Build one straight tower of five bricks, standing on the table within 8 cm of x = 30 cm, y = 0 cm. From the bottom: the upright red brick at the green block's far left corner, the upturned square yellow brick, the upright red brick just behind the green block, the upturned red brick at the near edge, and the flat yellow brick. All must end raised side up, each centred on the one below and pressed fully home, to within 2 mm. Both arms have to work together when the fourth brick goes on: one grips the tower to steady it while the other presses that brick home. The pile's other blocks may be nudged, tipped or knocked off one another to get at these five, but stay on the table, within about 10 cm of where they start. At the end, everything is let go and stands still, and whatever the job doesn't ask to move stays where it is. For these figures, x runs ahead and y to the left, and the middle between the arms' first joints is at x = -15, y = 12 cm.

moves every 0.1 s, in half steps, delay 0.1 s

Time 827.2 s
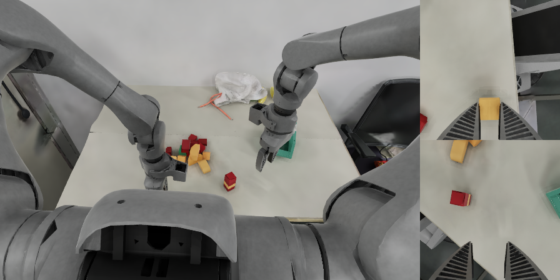C547 R552667374500600500574500567050e596541325 L464700360500600500489500401029e426540350

L498474500
L498470498
L500474500
L500486500
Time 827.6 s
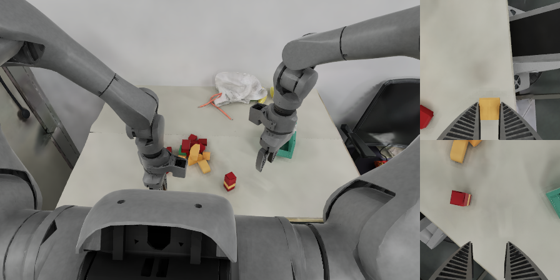C547 R552667374500600500574500567050e596541325 L464695360500600500489500401029e425537348

L500496498
L500498496
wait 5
R488498499496502510500 L502494500499500488490
R476498497493506520500 L504488502499500478490
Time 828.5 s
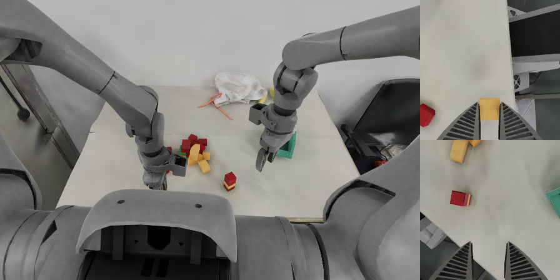C547 R552666373498600499574502567050e597541325 L464693360501600500489500401029e423535346

R476498501493510522500 L508484504499500474490
R476498499493510520500 L514482505499498474490
R474498499493508520500 L516480507499498474490
R474500499493508522500 L516480509499500474490
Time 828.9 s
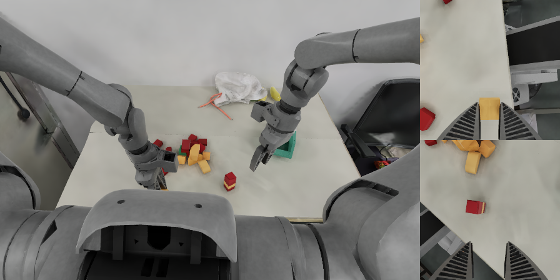C547 R547666372485599495577515562050e600545323 L464692359515599498489500401029e411535343

R484502503495506514500 L512486507501500484490
R484500505495506512500 L514486507501498484490
R476500501495508518500 L516484507501500480490
R474502499493508520500 L518480507499500476490
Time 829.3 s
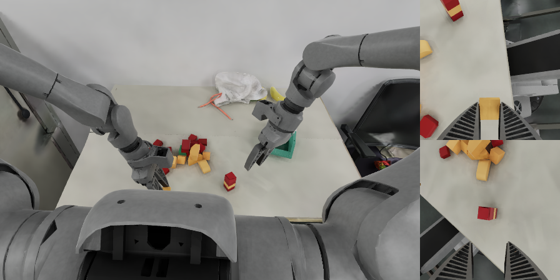C547 R542665372472596491577528557050e603549322 L467689360528596498490501401029e401536338

R482502503497506514500 L514484509499500484490
R482502503497506514500 L515484511501498484490e451528476
R476500501495508518500 L517482511501500480490e440540469
R474502501493508520500 L520480507499498476490
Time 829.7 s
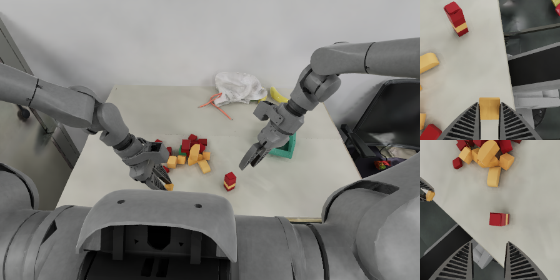C547 R537665371460591489575540552050e605553320 L469685361539592497490501401029e392539333

R482502503495506514500 L514488507499498482490
R482502501495506514500 L514488507499500482490
R474500501495508518500 L518484507499500480490
R474502499493510520500 L518482507499500478490e459546472
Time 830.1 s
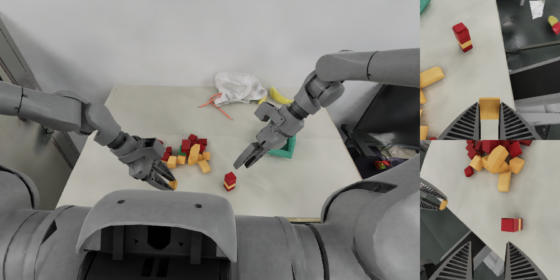C547 R531664371447584487572553545050e607557319 L474682362554584497491502400029e383546328

R480502501495506514500 L512488505499500484490e465542476
R480502501495506514500 L512490503497498484490
R474500499495508520500 L518484505499500480490
R470500497493510522500 L520482507499500478490
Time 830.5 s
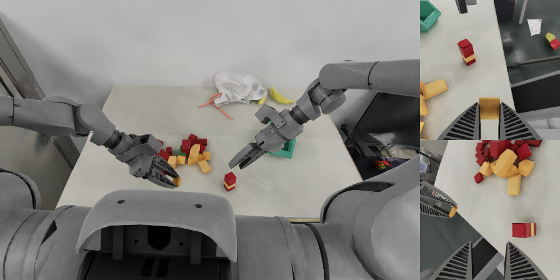C547 R526664370437576486567563540050e609562319 L477678363564577496491502400029e378553324

R480502499495508514500 L514488503499500484490
R480500501493508514500 L514488503499500484490
R474498501493508520500 L518484505499500480490
R474500499493508522500e508544494 L520484505497498478490
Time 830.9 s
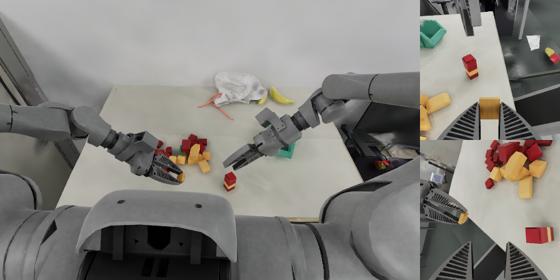C547 R522663370428568487561571534050e610566318 L480675365572569495491503400029e376557324

R482502499495506514500e506534494 L514490501497498484490
R488508495493508514500 L514488501497500484490
R480502497493508518500 L518482505497500478490
R476500499491510522500 L518484503497500476490
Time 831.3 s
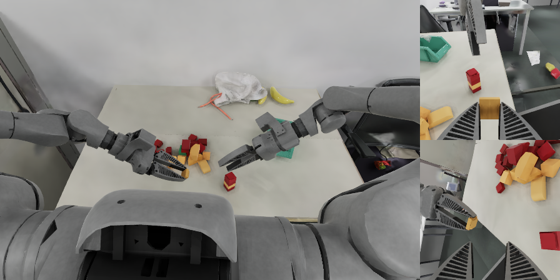C547 R517663369419558487553580528050e611572317 L484671366581559495493502400029e376561325

R484502501495506514500 L512494497497500486490
R486502499495506514500 L512492497499500486490
R480496501493508518500 L514484503499500480490
R482500499493510518500 L514488501497500480490e519524529
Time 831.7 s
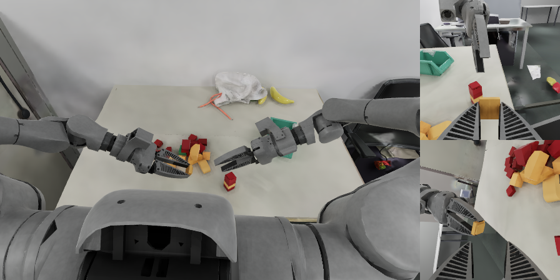C547 R513662369412547489544587522050e611577316 L487668367588548495493503400029e377565327

R486500501495508514500 L512494497497500484490e519520527
R486498501495506514500 L512492499499500486490
R486498501495506516500 L510490502499500484490
R488500499495506514500 L508492500499500484490
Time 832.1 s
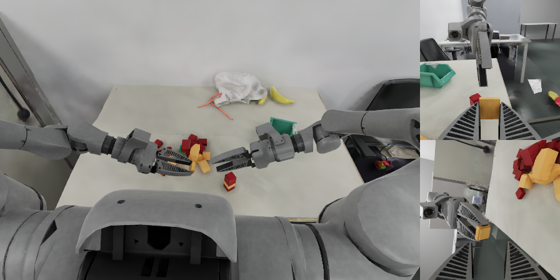C547 R509661368406534492533593515050e611581315 L490664368594535495494502400029e380571332

R490500500495506512500 L508494498497500486490
R490498502495506512500 L508494498497500488490
R494502500496504508500 L504498496500500492490
R494502500496504508500 L504498496500500492490
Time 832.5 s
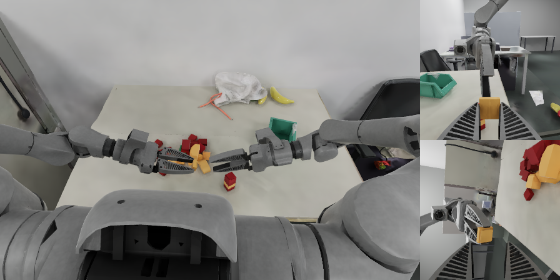C547 R507660368403526495525596511050e611585315 L492662368596526495494502400029e382576334

R492496502496504510500 L504494500500500490490
R492498500496504510500e500526492 L504494498499500488490
R494498500496504508500e500528490 L504498496498500490490
R500506494494504508500 L504498496498502492490
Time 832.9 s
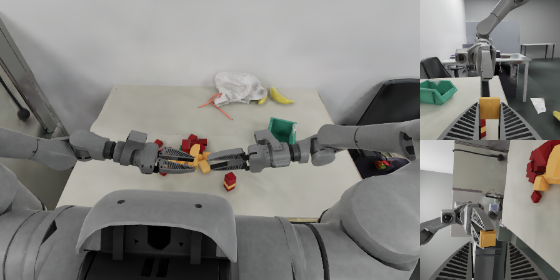C547 R505658369402519497519598509050e611588315 L493661369598520495495502400029e383579335

R500506494494502506500 L504496498500502492490
R498504498496502506500 L504498498500500492490
R496500500498504506500 L502500498500500492490
L502500498
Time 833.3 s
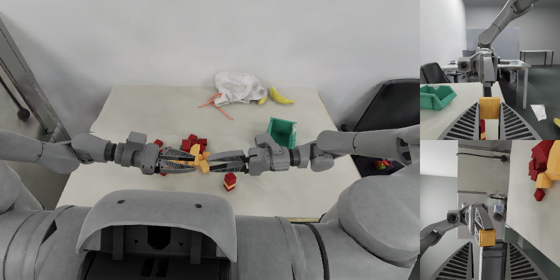C547 R505659368401514499514599505050e610592314 L494660369599514495495502400029e385584337

R492492500495506516500 L504492498499500484490
R488486503489512531500 L504480500499500470490
R492500498491508518500e495542488 L502498490497500480490
R498510494496502504500e499522488 L501514484
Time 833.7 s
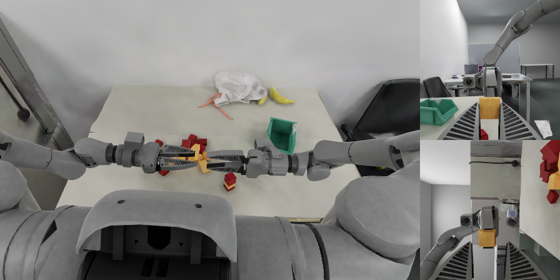C547 R503656369400501504501600502050e610595313 L494656370600501495495502400029e388591338

R504512492 L500504494
R502510492
R502508494
R502508494
R502506494
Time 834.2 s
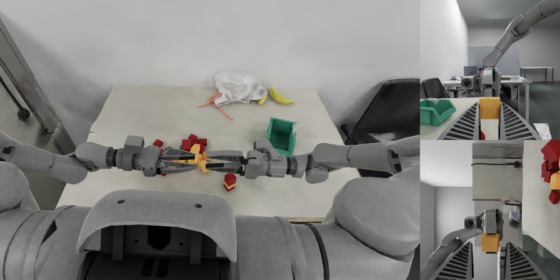C547 R503656369400499504500600501050e610598312 L494657369600499495495501400029e389593338

R502504498
hold
hold
hold
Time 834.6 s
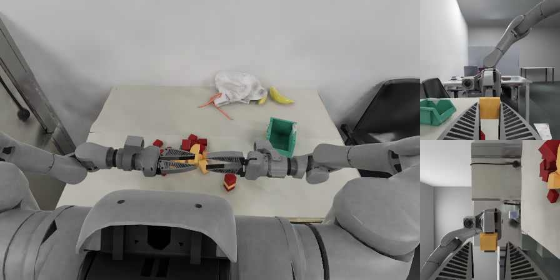C547 R503657369400500504500600500050e610598312 L494657369600499495495501400029e389593338

hold
R486500499
R474498499
R470492503
R482492507
R484492507e500512494
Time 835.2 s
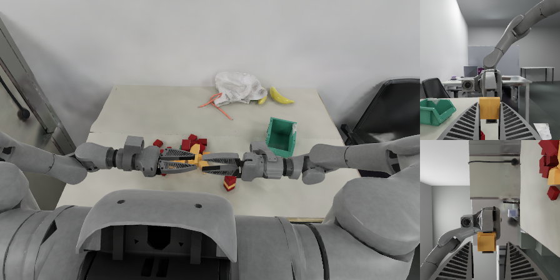C547 R499658368400501503501600500050e609598313 L494657369600499495495501400029e389593338

R482492507e500514492
R486500497
R488500499
R486494505
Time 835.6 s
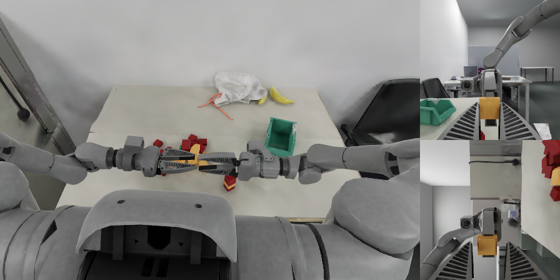C547 R497657368400501504501600500050e609600312 L494657369600499495495501400029e389593338

R484492507
R486492507
R492492508502502502460
R494492508502502502460
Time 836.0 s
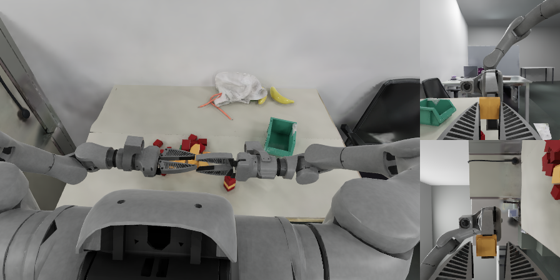C547 R495657368400501503501600500041e609600313 L494657369600500495495501400029e389593338

R496494508502502500469
R498496508502502500472
R498496508502500500472
R498496508502500500472
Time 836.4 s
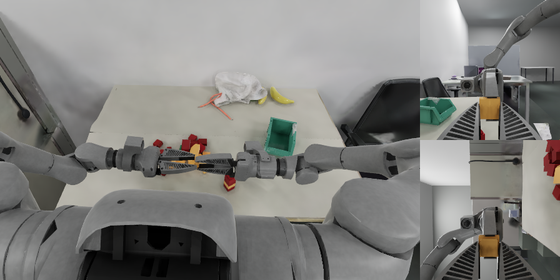C547 R494657368400500504500600500029e609600313 L494658369600500496496501400029e389593338

R498496506
R498496506
R498496506
R498496506
R498496506
R498496506
R498496506
R498496506
R498496506
R498496506
R498496506
R498496506
R498496506
R498496506 L502498498500502500524
R498496506 L502498498500502500524
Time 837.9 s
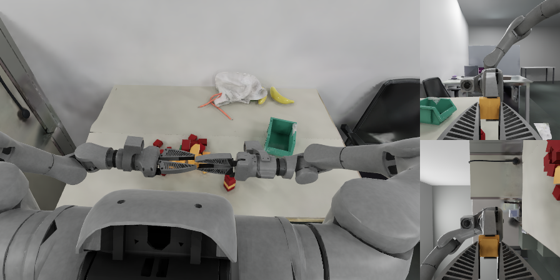C547 R494657368400500503500600500029e609600313 L494658369600500496496501400029e389593338

R498496506 L502498498500502500522
R500494506 L500500504500500500505
R500496506
R500496504
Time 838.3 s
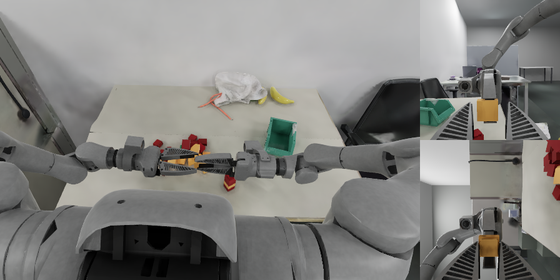C547 R494657368400501503501600500029e609600313 L494657368600500495495501400051e389593338

R500496504
hold
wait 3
R508502500503496486490
R514504499509492470490
